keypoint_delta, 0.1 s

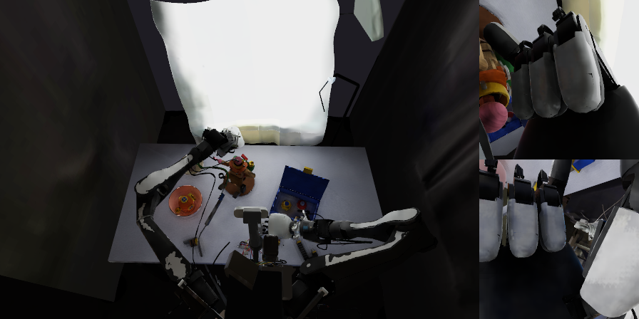R 148 1105 348, -3 99 -15, 96 -1 -26, 49, tips 32 111 76, 35 37 82, 22 77 10, 38 76 -3, 52 74 -17. L -93 1015 675, -22 94 -26, 61 34 71, 7, tips 33 -84 70, 34 -51 72, 21 -71 12, 36 -70 -1, 51 -70 -13. Camera 1200, -1 85 53, 100 2 0

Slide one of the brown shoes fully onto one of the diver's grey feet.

R496524501493499497507498493t500499500i500501500 L500500500497498497503501503t500500500i500500500
